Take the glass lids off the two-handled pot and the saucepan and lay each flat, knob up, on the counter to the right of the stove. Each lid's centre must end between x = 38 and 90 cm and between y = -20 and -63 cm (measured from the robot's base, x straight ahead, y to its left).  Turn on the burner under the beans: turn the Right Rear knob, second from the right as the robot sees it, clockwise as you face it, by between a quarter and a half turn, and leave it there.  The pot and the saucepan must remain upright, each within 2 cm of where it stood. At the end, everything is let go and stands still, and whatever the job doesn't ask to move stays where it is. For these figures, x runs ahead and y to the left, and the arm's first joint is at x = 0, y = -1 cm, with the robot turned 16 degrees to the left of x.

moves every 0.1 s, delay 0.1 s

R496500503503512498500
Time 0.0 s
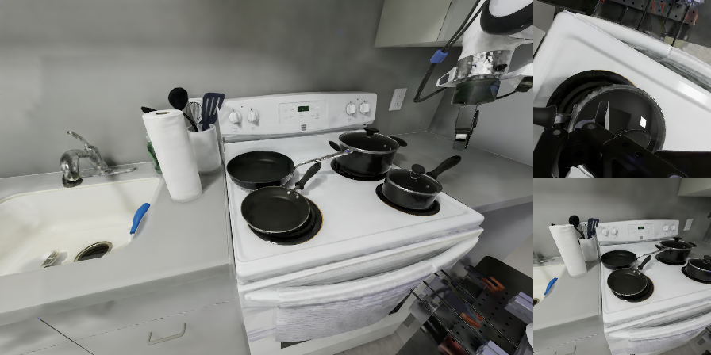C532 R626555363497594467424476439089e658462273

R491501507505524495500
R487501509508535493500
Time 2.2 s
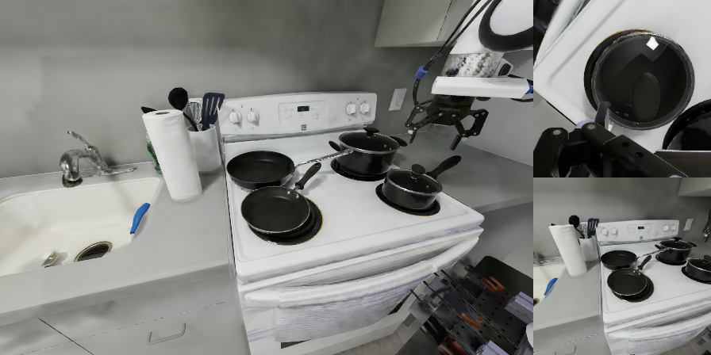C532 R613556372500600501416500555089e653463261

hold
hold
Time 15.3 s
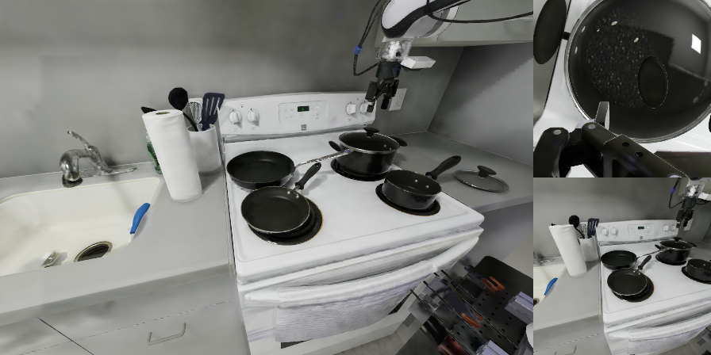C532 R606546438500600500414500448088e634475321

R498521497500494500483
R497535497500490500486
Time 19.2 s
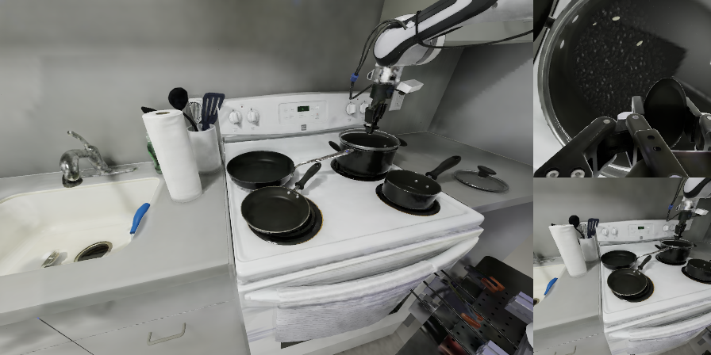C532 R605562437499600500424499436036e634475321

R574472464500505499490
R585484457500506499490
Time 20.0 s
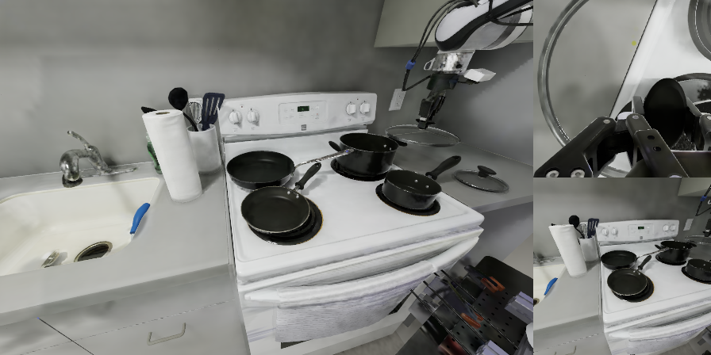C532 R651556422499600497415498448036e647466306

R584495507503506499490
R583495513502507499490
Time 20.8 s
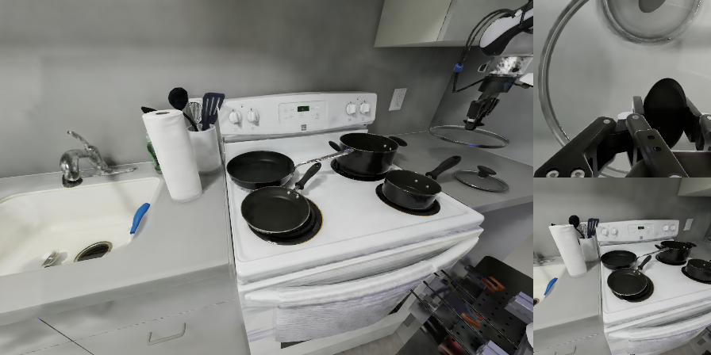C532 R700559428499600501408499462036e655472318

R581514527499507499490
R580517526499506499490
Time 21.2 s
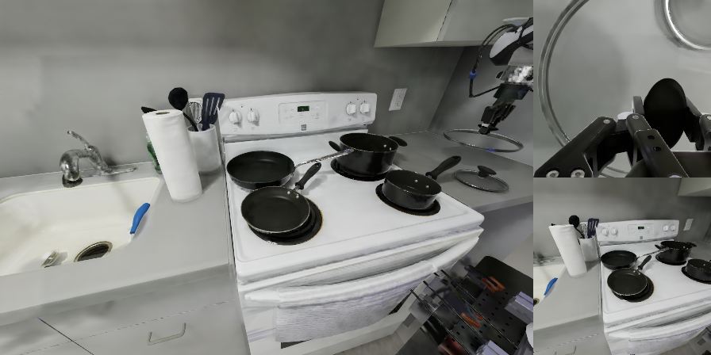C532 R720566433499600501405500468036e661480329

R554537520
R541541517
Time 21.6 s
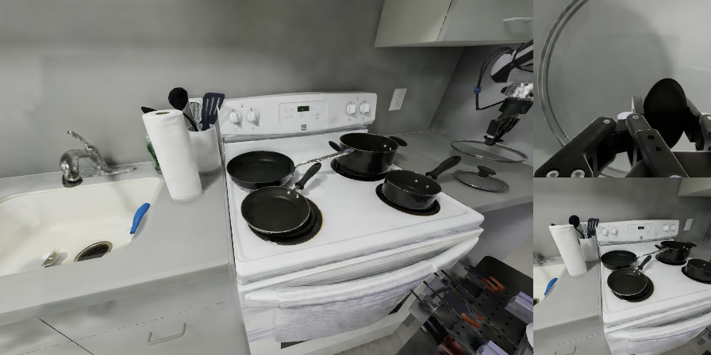C532 R736582436499600499405499469036e669493339

R511529512
R508523510
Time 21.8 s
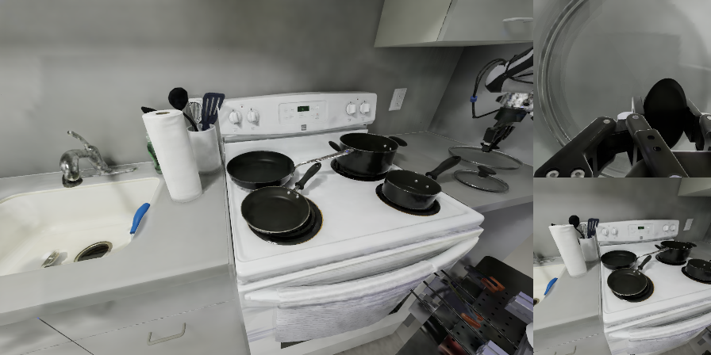C532 R737590437499600498405498469036e670497342

R507513508
R508507507
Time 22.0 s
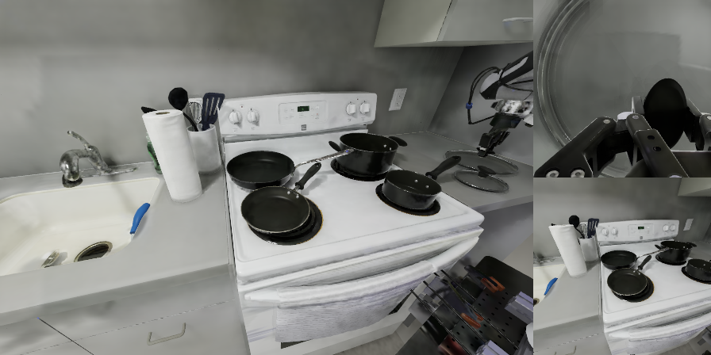C532 R737594438499600498405499468036e670498343

R507503505
R507503504
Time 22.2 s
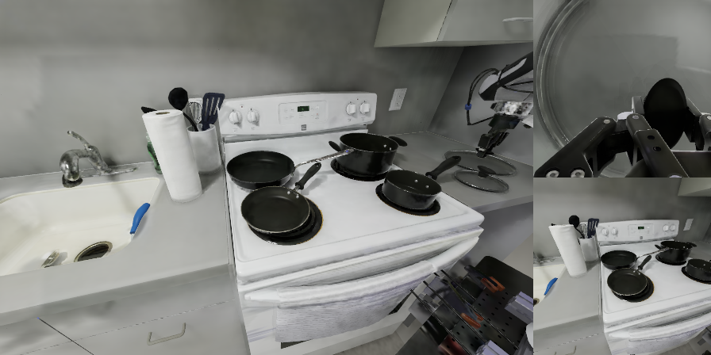C532 R737594438499600499405499468036e670499343

R507503504
R507503504
R507503504
R507503504
R507503503
R506503502
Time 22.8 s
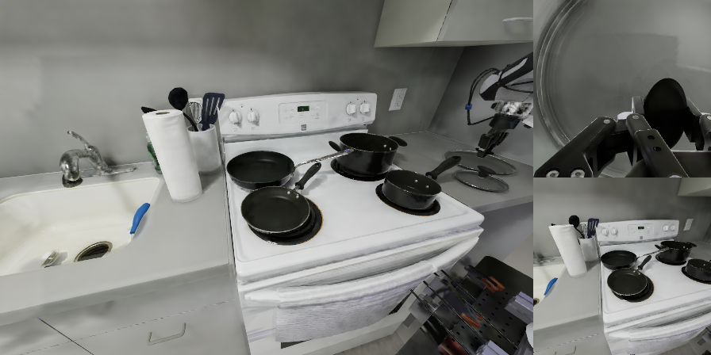C532 R738594439499600500405499468036e671499343

R505503501
R503503500
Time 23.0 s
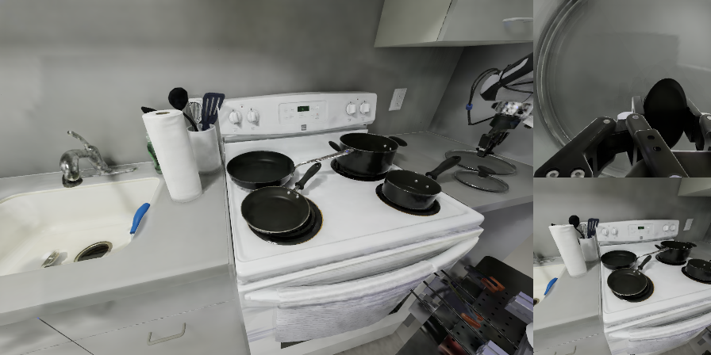C532 R738594439499600501405500468036e671499343

R502503500
R501503499
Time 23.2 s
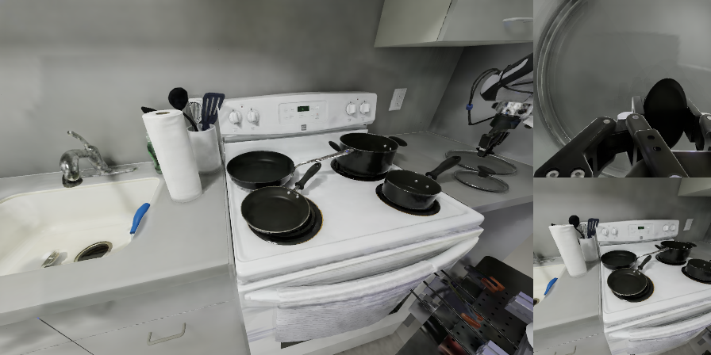C532 R739594439500600501405500468036e671499343

R501503499
R500503499
R500503499
R500503499
R500503499
R500503499
R500503499
R500503499
R500503499499500500518
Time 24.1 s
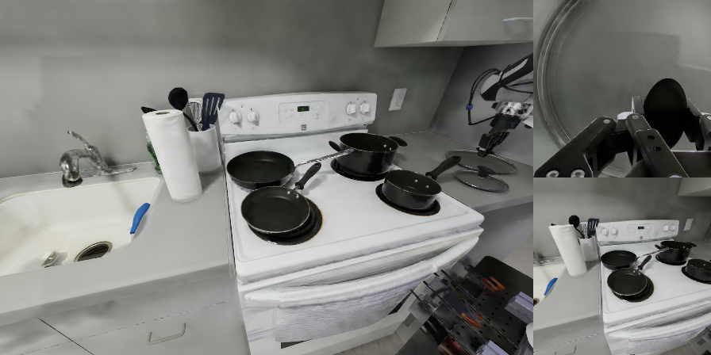C532 R739594439500600501405500468036e671499343

R500503499499500500518
R500503498499500500518
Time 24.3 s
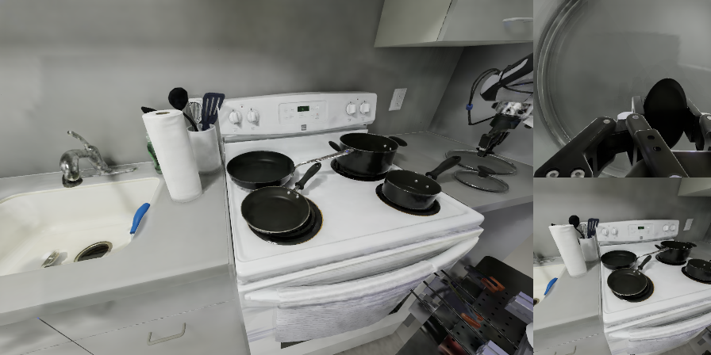C532 R739594439500600501405500468042e671500344

R499500498499500500512
R498494499
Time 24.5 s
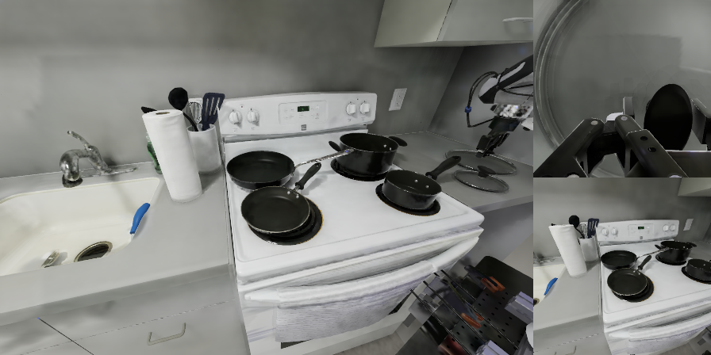C532 R739596439500600500405500468052e671500344

R498493499
R498493498
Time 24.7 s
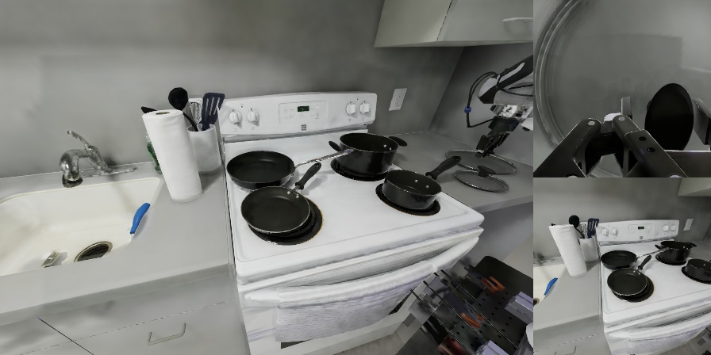C532 R739596439500600500405500468054e671501344

R498493498
R498495497
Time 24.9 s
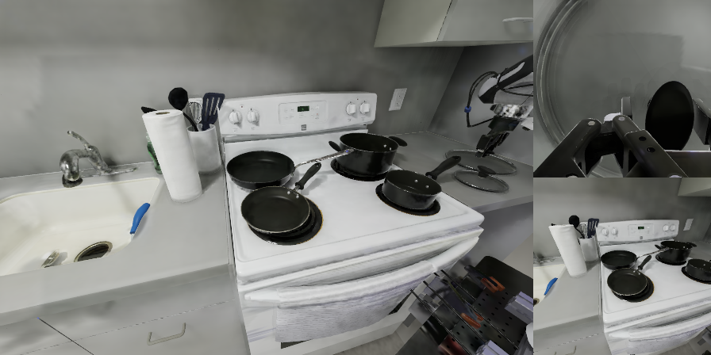C532 R739595440501600501405501468054e671501344

R498496496
R498496496
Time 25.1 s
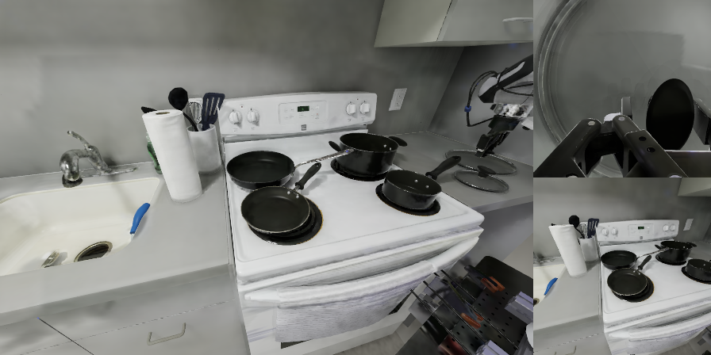C532 R740595440501600501405501468054e671501344

R498497495
R498483496499501501508
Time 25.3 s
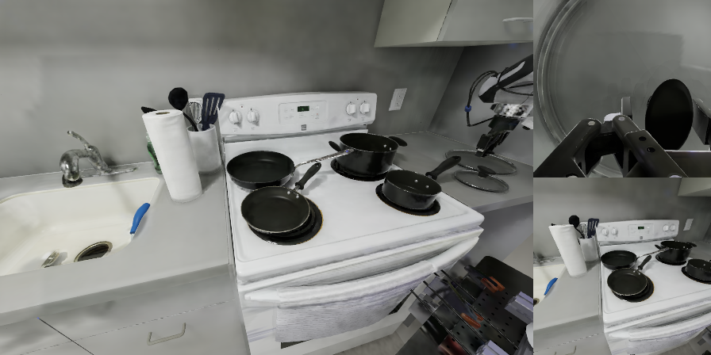C532 R739595440500600501405500468054e671500344

R499470497499501500508
R496449499500501500506
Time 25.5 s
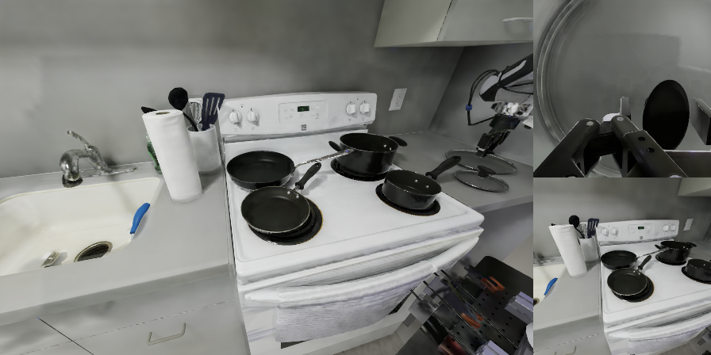C532 R739592439500600500405500468062e671499343

R493434500
R476428502504502501500
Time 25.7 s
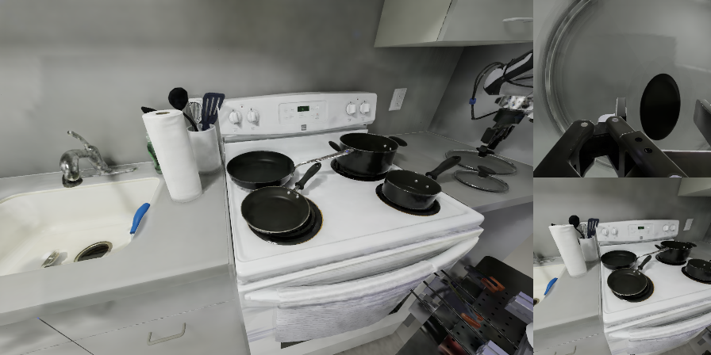C532 R739583439500600500406500467062e671497341

R461427503508502502500
R439442503512503503500
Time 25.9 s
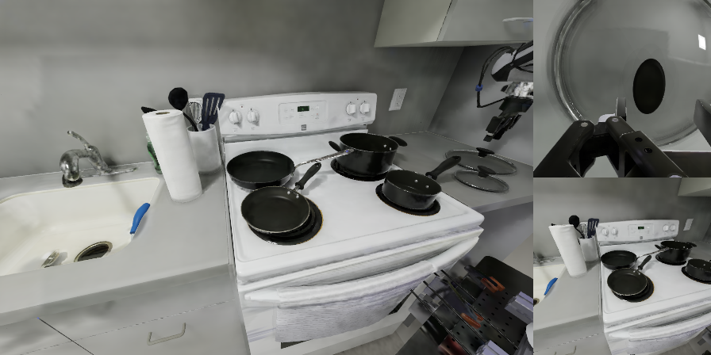C532 R736571440499600504405500467062e669492338

R422458500513503504500
R410476498515504505500
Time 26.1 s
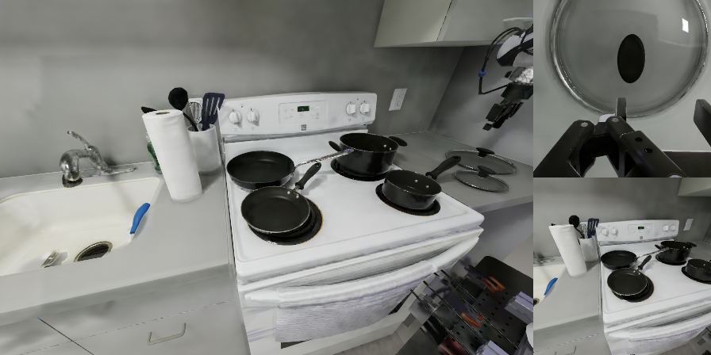C532 R727562442498600509405501468062e665486333

R404487497516504505500
R402493496517504506500
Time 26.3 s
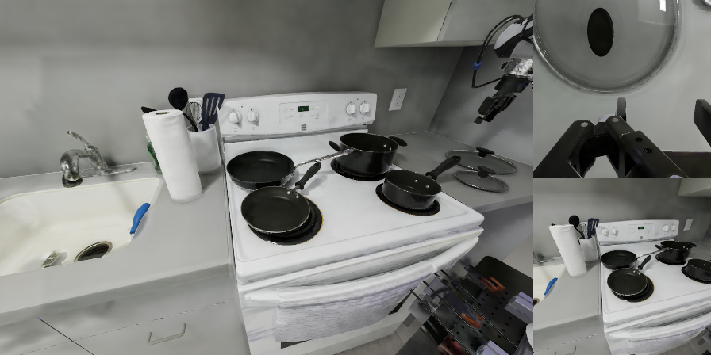C532 R717558443497599515405502468062e661481329

R401494494517504506500
R402492494517504507500
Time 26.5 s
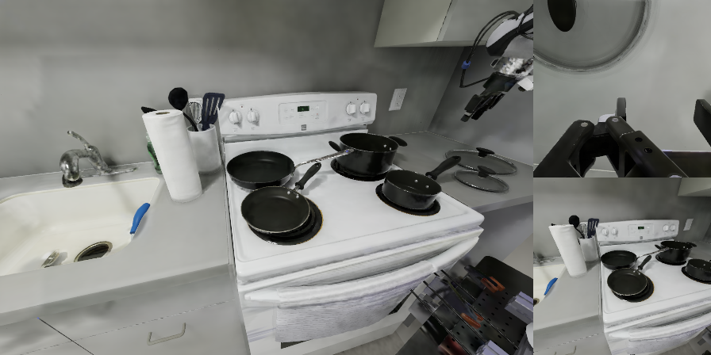C532 R700556445495597524405502469062e656474321

R404490495518504507500
R405489498518504507500
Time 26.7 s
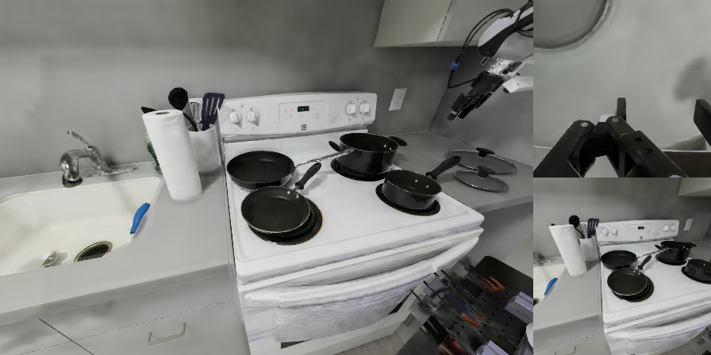C532 R686554446492595531405502470062e653470314

R407488500518504507500
R408488503518504507500
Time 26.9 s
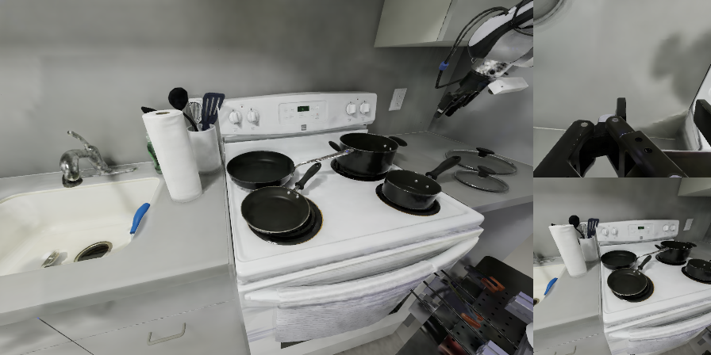C532 R672552447490592539405502470062e651467309

R410488506517505507500
R412489510517505507500
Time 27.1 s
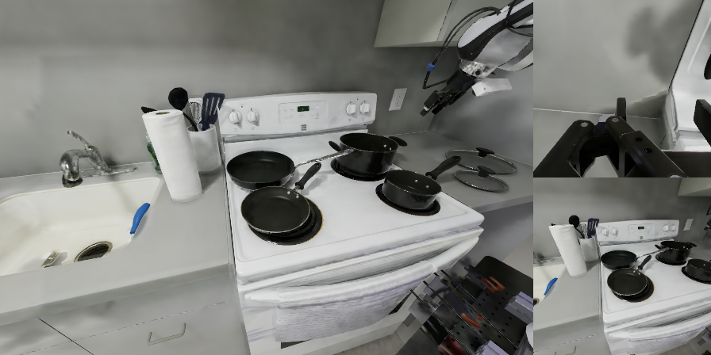C532 R661550448488589545404502471062e650466306

R414489513517505507500
R416489517517505506500
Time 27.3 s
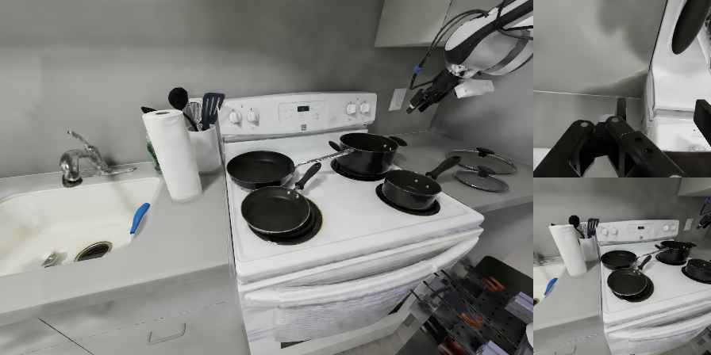C532 R644547451486583554404502472062e647465304

R417489520517505506500
R420490523516505506500
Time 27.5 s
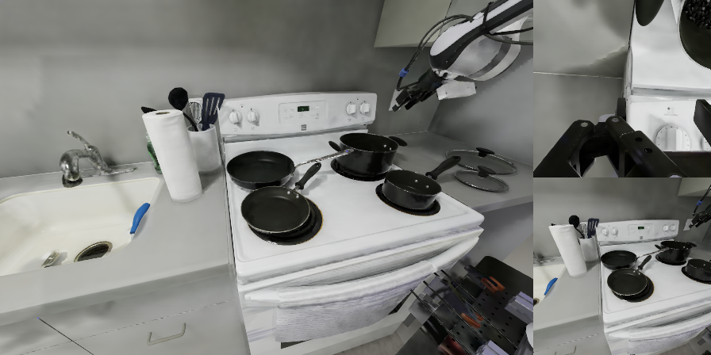C532 R634546453485580559404502473062e646465304

R422492526516504505500
R432495527514504505500
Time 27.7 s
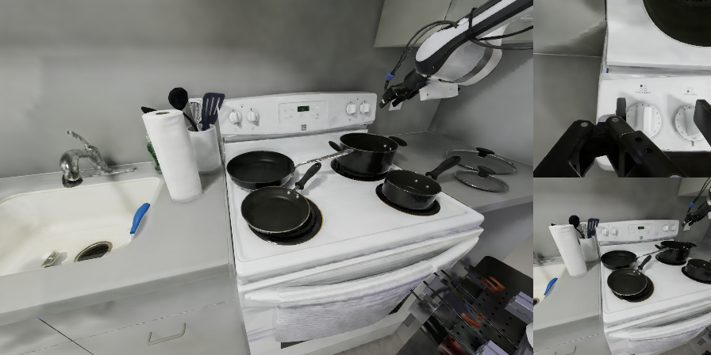C532 R618542456483573566403501474062e643466305

R440496527513504504500
R463497523509504503500
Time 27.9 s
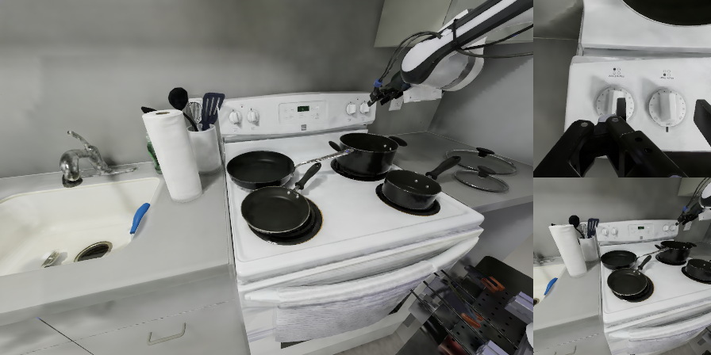C532 R608542459482569570403500475062e640467307

R482499518506503502500
R496499514504503501500
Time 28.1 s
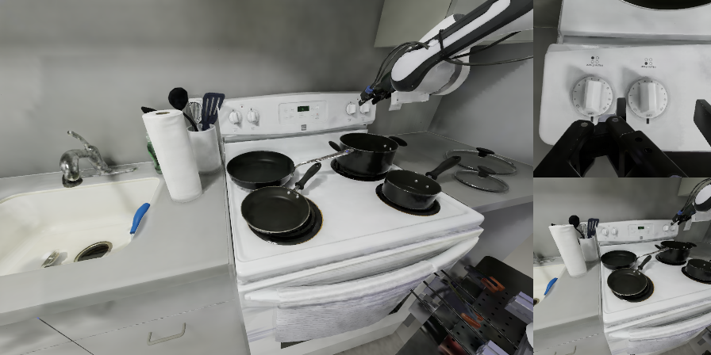C532 R603542460482567572403500475062e638468309

R502498511504503501500
R502499509503503501500
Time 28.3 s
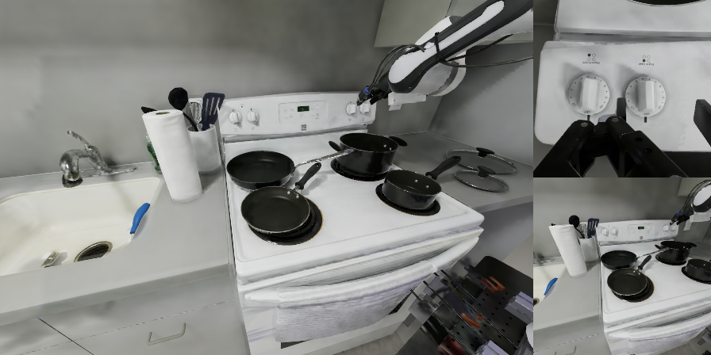C532 R603541461482566573403500476062e637468310

R499500508503502501500
R498502506
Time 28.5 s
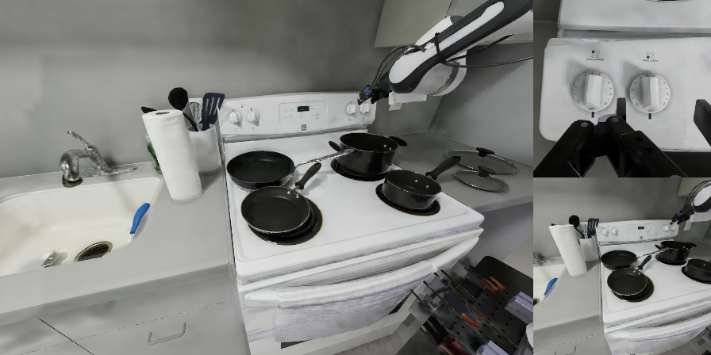C532 R604541462483565574403500477062e637469310

R498502505
R499501503
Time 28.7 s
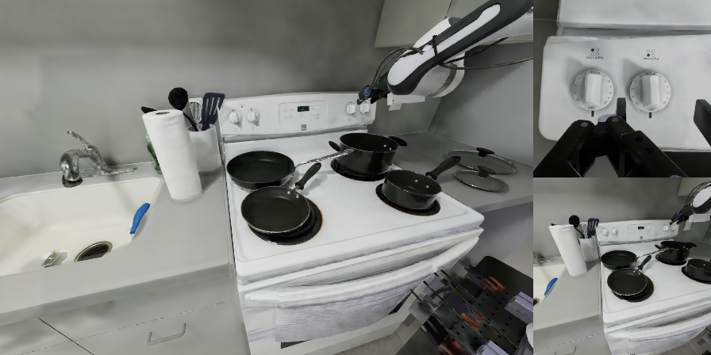C532 R603541463483564574403500477062e637469311

hold
hold
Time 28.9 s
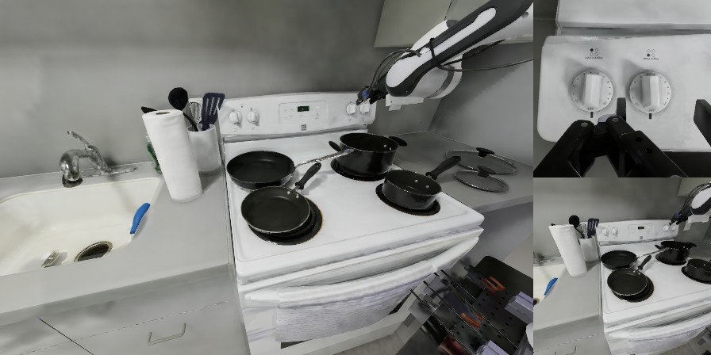C532 R603542464483564575403500478062e636469312

hold
hold
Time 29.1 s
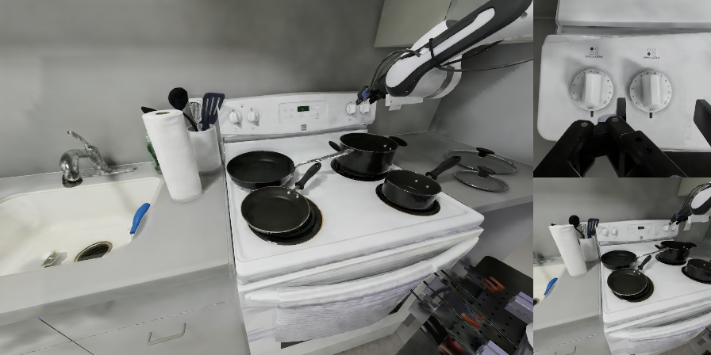C532 R603541464483564575403500478062e636469312

hold
R500500498
R500500498
R500500498
R500500498
R500500498
R498507505507500502486
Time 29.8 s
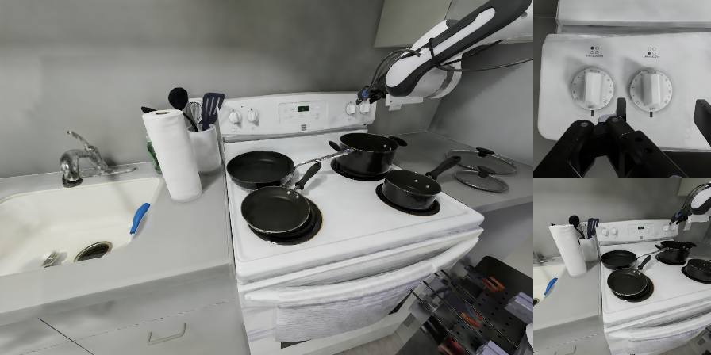C532 R603541464483564575403500478062e636469312

R495515512514500503486
R493523520521500505489
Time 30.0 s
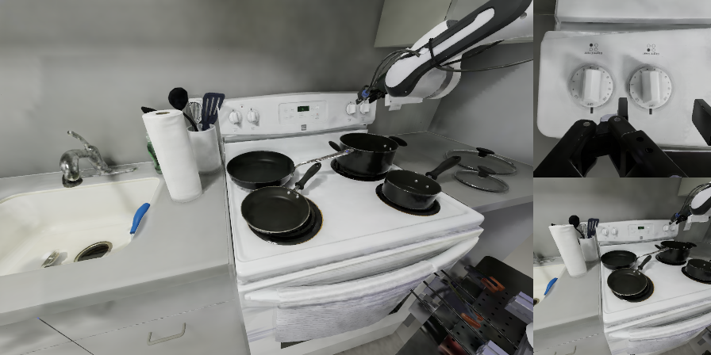C532 R602540465482559578403499478049e636470314

R495531527524500505500
R498530530519500504500
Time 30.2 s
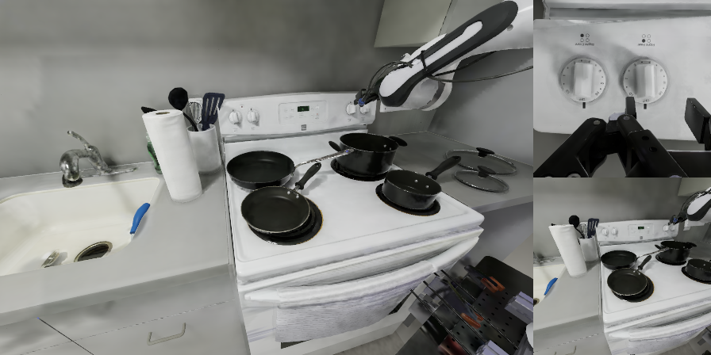C532 R600543467480549585403499478047e637473319

R499524531513500502500
R498513528507500502500
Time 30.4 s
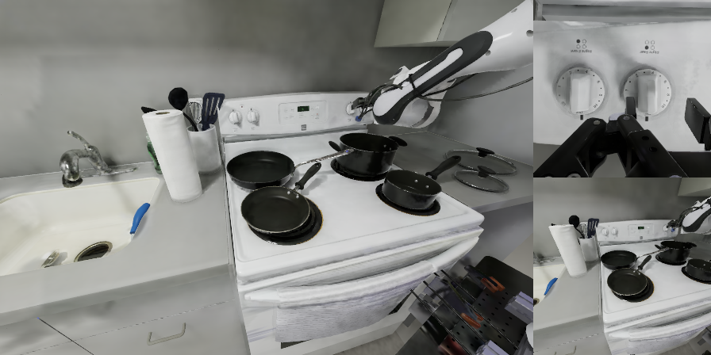C532 R600548470480544588403500477047e638477325

R496501525504500501500
R497496518503500501486
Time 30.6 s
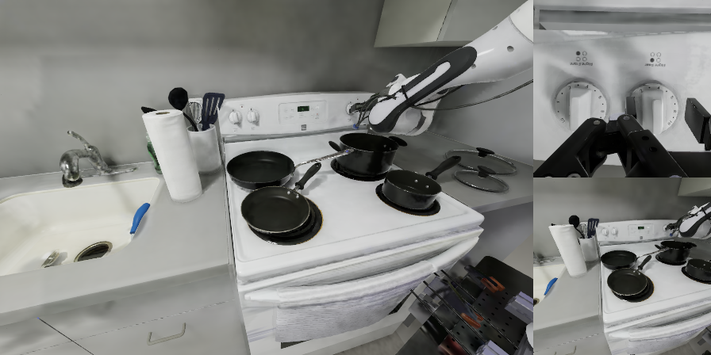C532 R599552474479541589403500477047e638481330

R499495512502500500486
R500498508502500500488
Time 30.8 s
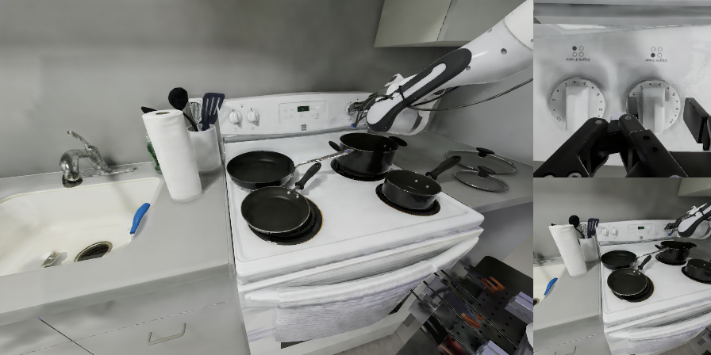C532 R599551475479540589403500478041e638481331

R500500506
R501501505
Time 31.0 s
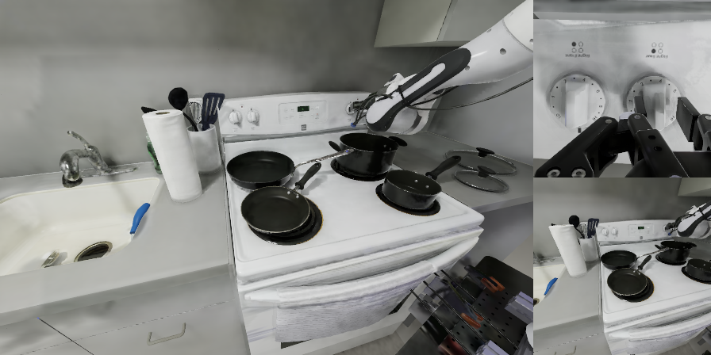C532 R599550475479540589403500478033e638482331

R501501505
R501500505
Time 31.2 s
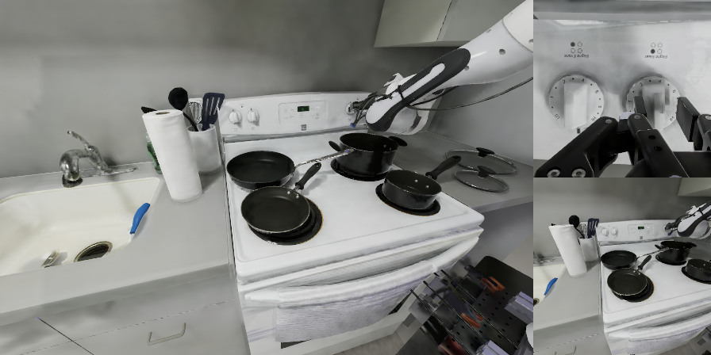C532 R599550476479540589403499477033e638482331

R502500504
R502500502
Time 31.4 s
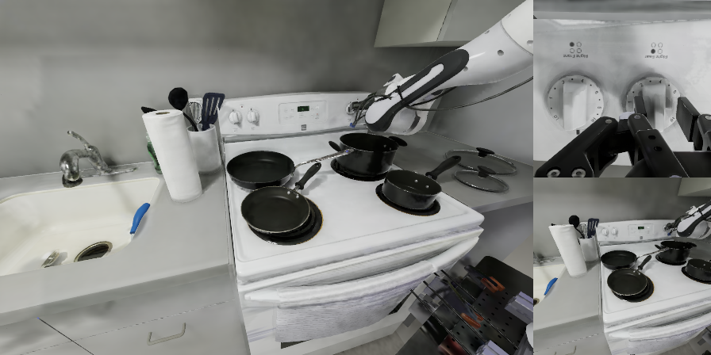C532 R599550476479539590403500477033e638482332

hold
hold
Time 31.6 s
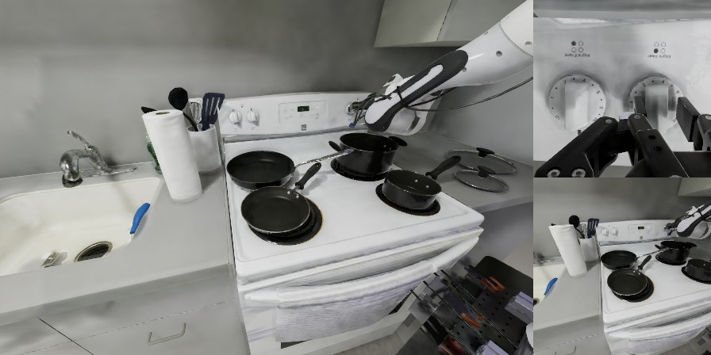C532 R599550477479539590403500477033e638483332

R500499499499500500466
R500499499499500500466
